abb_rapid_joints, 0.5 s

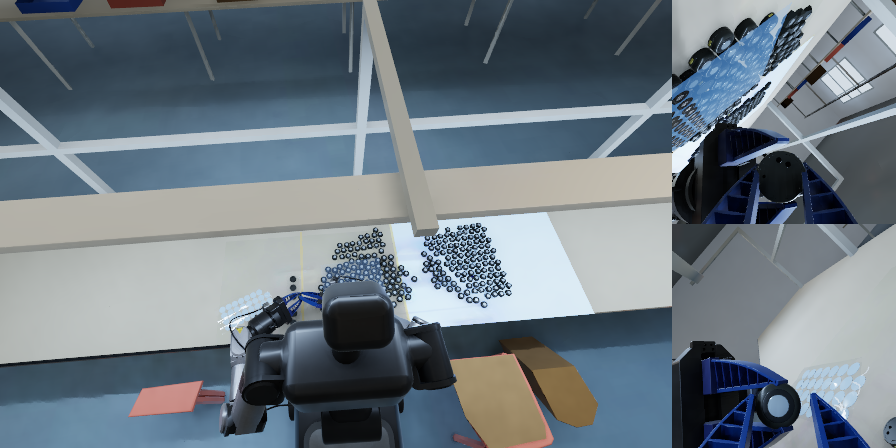R joints -20 -15 51 -60 21 -48 -9, 288 146 131, 28 95 10, 65 -11 -75, 36. L joints 25 23 6 -106 -73 -57 -127, 283 163 138, 61 -74 -27, 67 32 67, 25. Camera -95 21 1420, 49 -3 -87, -8 -100 -1
T_ROB_R: MoveAbsJ [-20.0,-15.2,50.6,-60.2,21.4,-47.6,-8.8], vmax, fine, tool0;
T_ROB_R: g_MoveTo 35.9;
T_ROB_L: MoveAbsJ [25.0,23.4,6.0,-106.1,-72.8,-56.6,-127.0], vmax, fine, tool0;
T_ROB_L: g_MoveTo 24.7;

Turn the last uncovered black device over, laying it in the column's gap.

T_ROB_R: MoveAbsJ [-19.0,-20.6,51.2,-67.5,21.7,-44.7,-6.0], vmax, fine, tool0;
T_ROB_R: g_MoveTo 37.2;
T_ROB_L: MoveAbsJ [23.1,26.8,6.4,-105.0,-78.6,-57.4,-118.1], vmax, fine, tool0;
T_ROB_L: g_MoveTo 13.9;
